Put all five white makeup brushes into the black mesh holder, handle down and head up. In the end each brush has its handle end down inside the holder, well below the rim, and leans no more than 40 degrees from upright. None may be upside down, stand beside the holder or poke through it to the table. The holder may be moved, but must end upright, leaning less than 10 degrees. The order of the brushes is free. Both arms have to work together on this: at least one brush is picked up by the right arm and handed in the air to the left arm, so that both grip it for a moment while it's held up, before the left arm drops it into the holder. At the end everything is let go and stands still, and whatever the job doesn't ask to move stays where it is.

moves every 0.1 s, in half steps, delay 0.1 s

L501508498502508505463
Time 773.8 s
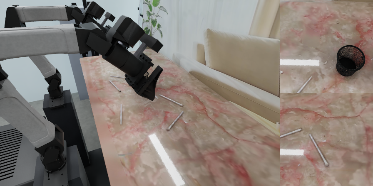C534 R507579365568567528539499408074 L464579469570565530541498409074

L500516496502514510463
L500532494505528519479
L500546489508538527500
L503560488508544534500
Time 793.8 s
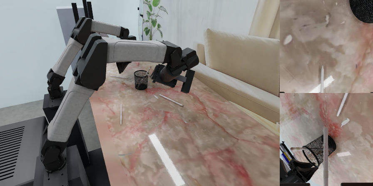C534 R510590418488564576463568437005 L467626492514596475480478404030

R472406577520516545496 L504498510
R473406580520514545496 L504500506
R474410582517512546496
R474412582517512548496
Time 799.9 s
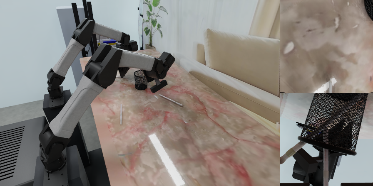C534 R495593459459536584419527449005 L469635493515596477480481404030

R497570503486502512496 L499508482
R497570501486502512496 L499508482
R497570503486502512496 L499508482
R497566501487502510496 L499508482
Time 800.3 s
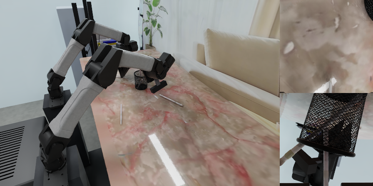C534 R495594459459536584418526448005 L469635493515596477480481404030

R499554502490502509496 L499508482
R500532500493502506496 L499508482
R502508501 L499508482
R502494501 L499508482
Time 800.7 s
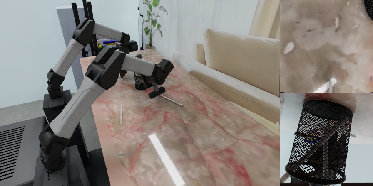C534 R495603459458539582417519448005 L469635493515596477480481404030

R500492500 L499508482
R500492500 L499508482
R500494500 L499508482
R500494500 L499508482
R500494500 L499508482
R500494500 L499508482
R500494500 L499508482
R500494500 L499508482
R500494500 L499508482
R500494500 L499508482
R500494500 L499508482
R500494500 L499508482
R500494500 L499508482
R500494500 L499508482
R500494500501498498527 L499510482497502503469
R500496500501498498527 L499514482497502501469
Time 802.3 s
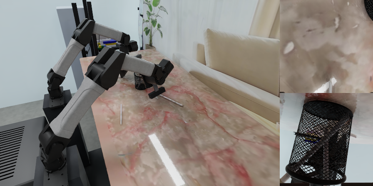C534 R495603459458539582417519448007 L469635493515596478480481404023

R502494501503500499522 L499512482495502502484
R502492501 L500508485
R511480485502500496500 L499508487
R518468467497500497500 L499508487
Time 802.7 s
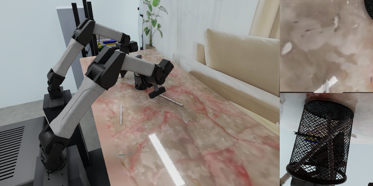C534 R495603459458539582417519448032 L469636493515596478480481404003

R532456455490504483500 L502480486494500498496
R549446445488508467500 L503454484495500496496
R563452442485512453500 L510424482496494479496
R566458445481512447500 L523398488498490462496
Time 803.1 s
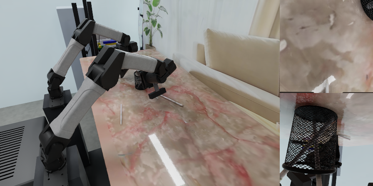C534 R496601453458548577416512447032 L468635491513596475480478405003

R550464463487508453500 L524398495501490461496
R550480464483508454500 L526384494502488455496
R554494460477508456500 L525388493501486451496
R565504454472510453500 L520386484498482447496
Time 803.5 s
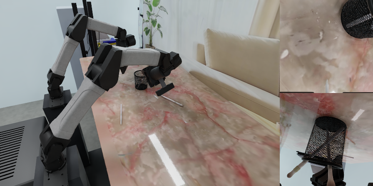C534 R502599447470562573418522448032 L472625488530592475480481404003

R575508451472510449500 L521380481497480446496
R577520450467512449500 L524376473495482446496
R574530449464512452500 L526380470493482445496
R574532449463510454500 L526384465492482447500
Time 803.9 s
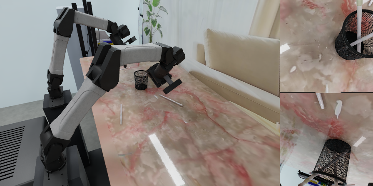C534 R511601441487576564421531447032 L478611485555581480483487402001

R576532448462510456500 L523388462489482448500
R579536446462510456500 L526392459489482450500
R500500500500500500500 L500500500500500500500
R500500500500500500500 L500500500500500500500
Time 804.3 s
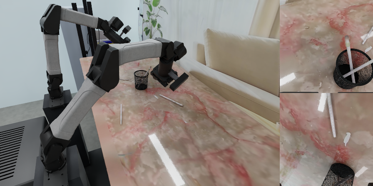C534 R519603437505585552427539444032 L483598482576564485489490401000

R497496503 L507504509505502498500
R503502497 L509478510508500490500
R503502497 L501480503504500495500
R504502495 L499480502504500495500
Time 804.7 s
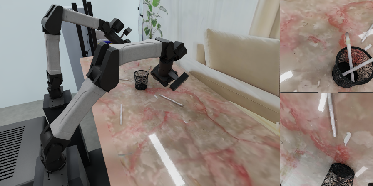C534 R519602437504585553427539444032 L484601483574565483488488401000

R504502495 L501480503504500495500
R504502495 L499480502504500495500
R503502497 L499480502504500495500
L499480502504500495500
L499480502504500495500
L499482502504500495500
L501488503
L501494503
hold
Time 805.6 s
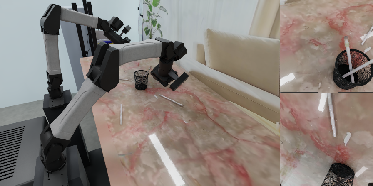C534 R519602437504585553427539444032 L484598483576563484488490401000

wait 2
R513510490493502495500 L492514503502500510533
R525518482488504488500 L485526505505500519533
R544530468478506480500 L474544511510502532524
R559540458470508472500 L477552519516502539500
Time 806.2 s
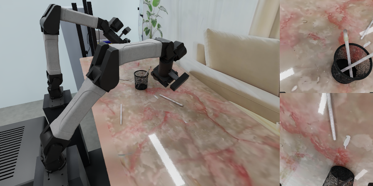C534 R520603436507586550427539444032 L480601482571568484488489401031

R571546450464508467500 L478564526520504545500
R575558445460510466500 L475578529520504552500
R576566443458510467500 L473582528519504553500
R576568443458510467500 L477580529521504552500
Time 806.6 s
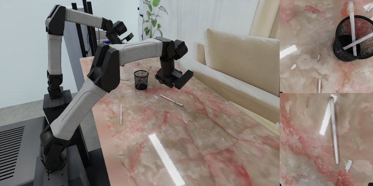C534 R528607430523590537431542441032 L474609483553584487488492401032

R558556455468506478500 L487556525518502536500
R549556460469506481500 L495548522514502528500
R543554466471506481500 L497540518510502524500
R539554469472506479500 L501542513508502523500
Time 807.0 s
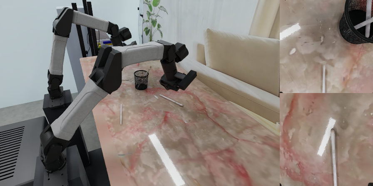C534 R536612425536590523434542438032 L471617485537593493487498401032

R524552473477504488500 L501538507505502519500
R509560473476502494500 L502536505503500512500
R504554480478502495500 L504532506503500508500
R501556483480502496500 L505534504501500507500
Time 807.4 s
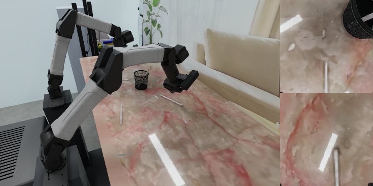C534 R542615422545588514436543437032 L470620486531595496487500401032

R499552487482500497500 L500538500499500508500
R492546492486498498500 L497540497498500510500
R492542494486498498500 L496540494496500509500
R489542495486498498500 L494540493495500511500
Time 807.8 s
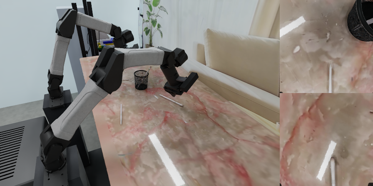C534 R544619420549587508436542436032 L471620488532595498487502401032

R491538496487498499500 L492540492495502511500
R491532496489498500500 L492540492495502511500
R491528496490498502500 L492540492495502511500
R491526496492496503500 L494534493496500509500
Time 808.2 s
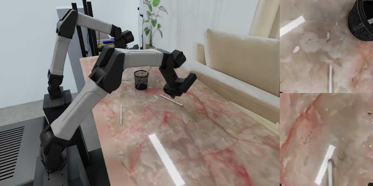C534 R544621420551586505436541435032 L471622487531595497487501401032

R490526498494496504500 L498520495498500506500
R487526499494496504500 L501504498
R487526499494496504500
R489524500494496504500
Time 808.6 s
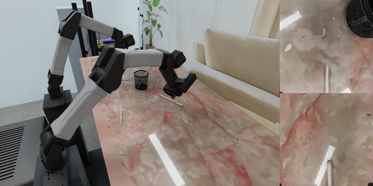C534 R543622419550586504436540435032 L470625486527596496486499401032

R493516501
R498514499
R499512497
R499510497
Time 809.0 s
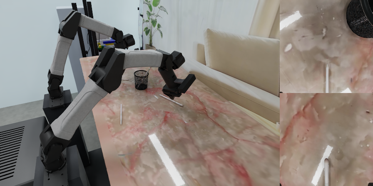C534 R542624419550587504437539433032 L470625486527596496486499401032

R501504498
hold
hold
hold
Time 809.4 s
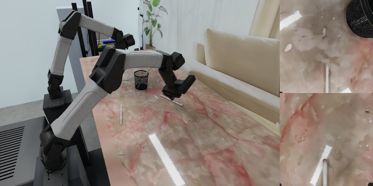C534 R542625419549587503437538433032 L470625486527596496486499401032

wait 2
L506508500
L510518498
L510530496
L505540493
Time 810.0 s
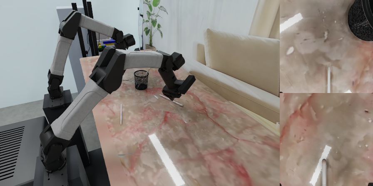C534 R542625419549587503437538433032 L472626487529596497486501401032

L496536494495500507500
L490536494494498508500
L492534494498498506500
L493530495
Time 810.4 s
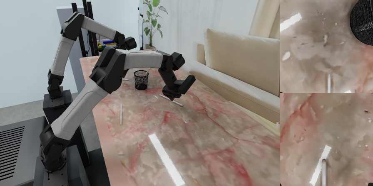C534 R542625419549587503437538433032 L473630487529596496486500401032

L490528494
L488530493496500505500
L488530493496500505500
L490526494496500505500
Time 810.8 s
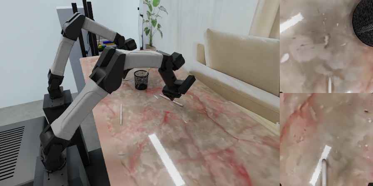C534 R542625419549587503437538433032 L474632487529596497487501401032

L490524494498500506500
L490522494
L490520494
L488518493
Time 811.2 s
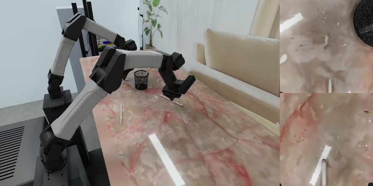C534 R542625419549587503437538433032 L474634487529596497486501401032

L490516494
L490514494
L490514494
L491512496
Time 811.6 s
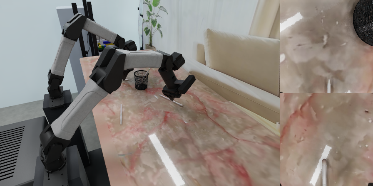C534 R542625419549587503437538433032 L473635486528596496486500401032

L494508498
L498504499
L498504499
L498504499
L498504499
L498504499
L498504499
L498504499
hold
L498504499497500501467
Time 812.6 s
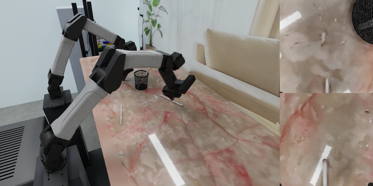C534 R542624419549587503437538433032 L473636486527596496486500401032

L498504499497500501467
L498502499499500502482
L498498499
hold
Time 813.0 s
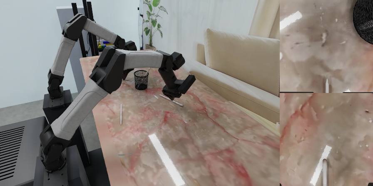C534 R542624419549587503437538433032 L473636486527596496487500401003

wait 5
L500472500499500497496
L503448499500500496496
L513416501501496477496
L532384507503490456496
L541356506506488440496
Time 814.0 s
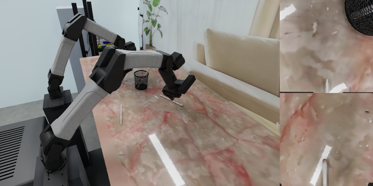C534 R542624419549587503437538433032 L470634484524597493487496401003

L534344501506486435496
L528352496503484436496
L524368490499484441496
L522376483496484442496
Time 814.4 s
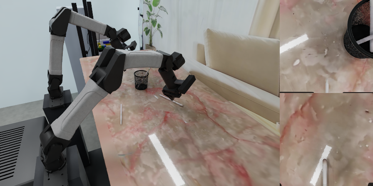C534 R542624419549587503437538433032 L477616484551586499493503400003

L523376481496486442496
L525374478496486442496
L528374475496486442496
L532380470496486442496
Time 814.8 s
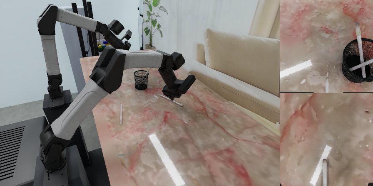C534 R542624419549587503437538433032 L483602482573569504502504400003

L533386464495486444496
L538394455495488446496
L541398450494488448496
L544404453496486448496
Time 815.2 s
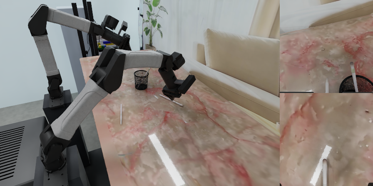C534 R542624419549587503437538433032 L491589479589545509509502400003

L542408457496484448496
L537418464496484453496
L527430472496486459496
L519440480495486465496
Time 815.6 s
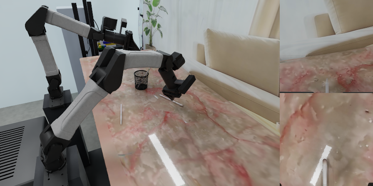C534 R542624419549587503437538433032 L502579472597522513513499401003

L512454488496488474496
L511474489496490479496
L510486491498492480496
L508496492498494484496
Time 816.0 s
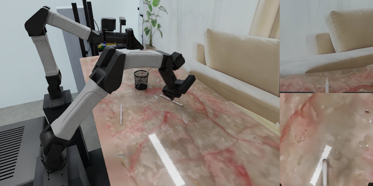C534 R542624419549587503437538433032 L506573469598508517517495402003

L506500492498494488496
L505490493498494488496
L500488496499496487496
L497492497500496485496
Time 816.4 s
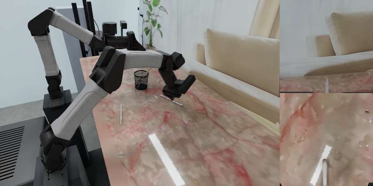C534 R542624419549587503437538433032 L508576468598503519519494402003

L494496498501496487496
L494494498499498491496
L493486497500498494496
L493476497501498492496
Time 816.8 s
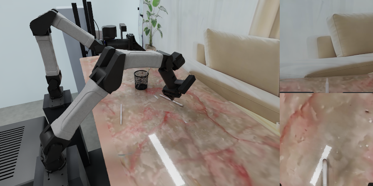C534 R542624419549587503437538433032 L508578468598501520520493402003

L493474497501500492496
L493474497501500492496
L493476497500500494496
L494476498500500494496
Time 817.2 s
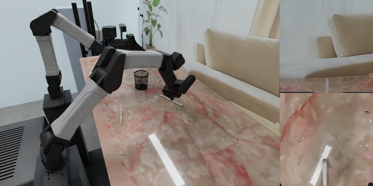C534 R542624419549587503437538433032 L508578468598500521521493402003

L494476498502500494496
L494476498502500494496
L496480498
L498488499
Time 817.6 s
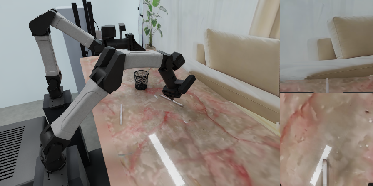C534 R542624419549587503437538433032 L507576468598498521521493402003

hold
hold
hold
R510510502 L499524502499498502496
R523520503 L497546501500496504496
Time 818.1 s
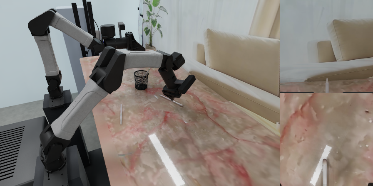C534 R543624420549587503437538433032 L507575468598497521521493402003

R523536503 L494576504498494510496
R517548501 L496602505497492516496
R512538497 L501592509497492516496
R512526497 L501602509497492518496
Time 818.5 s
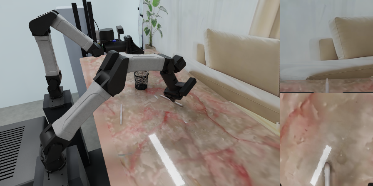C534 R545630421549587503437538432032 L506580468597497524523493403003

R512512497 L501592509498492514496
R512508497 L501592509498492514496
R509510493 L501578507498494514496
R506514492 L500570506499496513496
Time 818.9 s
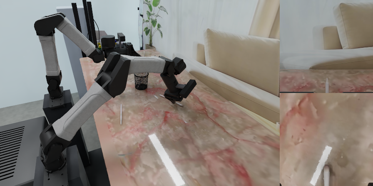C534 R545631422550587503437538432032 L505590469596501527527492404003

R506516490 L502560505500496511496
R505518489 L500564504499496513496
R503520488 L500566504499498513496
R502520490 L500560504500498511496
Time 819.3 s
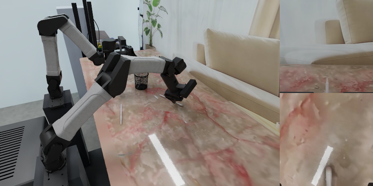C534 R546631422550586504437539433032 L505595469596502529529493405003

R500520489 L500558504500498511496
R500518489 L500556504499498513496
R500518489 L500552504500498511496
R497518488 L501548503500498511496
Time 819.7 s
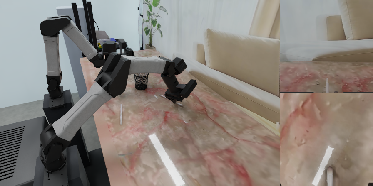C534 R547631422551586504438540433032 L505598469595503530530493405003

R495518491 L499550502500498511496
R493514495 L499548502500498511496
R494512498 L499544502500500511496
R494512498 L501540503501500509496
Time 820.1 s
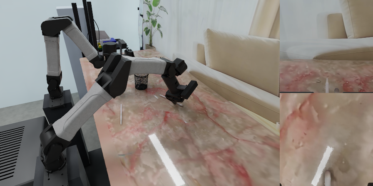C534 R547632421550586504438539433032 L504599469595504530531493405003

R494512498 L501538503501500509496
R494512498 L501538503501500509496
R494512498 L501540503501500509496
R494512498 L499532502501500509496
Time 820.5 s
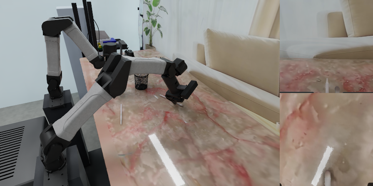C534 R547632421550586504438539433032 L505601469595505530531493405003

R494512498 L499516502
R494512498
R494512498
R494512498
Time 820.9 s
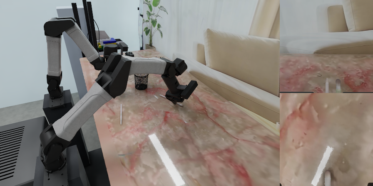C534 R547632421550586504438539433032 L504604469595508530531494405003

R494518498499500502468 L502502501500500500527
R494524498499500502468 L502500501500500500527
R493518497498500504484 L502500501500500500522
R493512495
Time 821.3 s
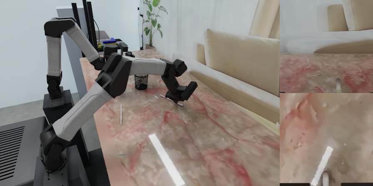C534 R547633421551586504438540433005 L504604469595508530531494405030

R493512497 L482484497
R493512497 L464470493
R491488496497498501496 L438456498496500509500
R490464498498496499496 L426430506495498513500
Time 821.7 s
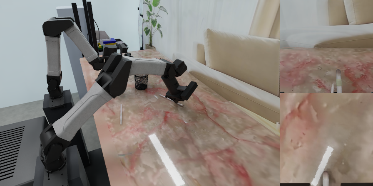C534 R547633421551586504438540433005 L501607468594515530531495405031

R490452498 L439418511495498507500
R488430502498488488496 L437422521495498507500
R492408510501478477496 L432442523493500517500
R492400510502478475496 L445440522495500511500
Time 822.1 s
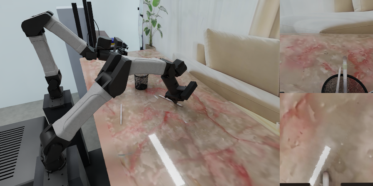C534 R546633420550586504439538430005 L487604469589533531534495406031

R486380512500472470496 L453404519498500506500
R486366518503468462496 L447384512498500510500
R479362519502464460496 L445366503496498514500
R468364524500460459496 L451352497499496513500
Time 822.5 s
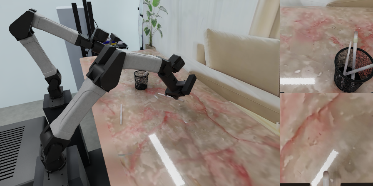C534 R547624420560579511454546424005 L473602470579554529537496407031

R461370527500460459496 L465360496501496509500
R456378527499458461496 L473378497502494505500
R452382527501458461496 L482406501504494500500
R451384529501458461496 L488428503503494497500
